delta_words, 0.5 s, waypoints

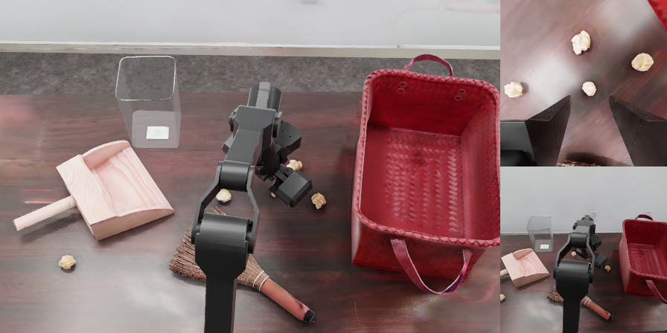R 43 1019 695, 19 96 19, 70 1 -71, 46. Camera 1074, 0 81 58, 100 0 0

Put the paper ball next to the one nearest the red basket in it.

R right 8 down 38 away 8 tipaway 0 open 5
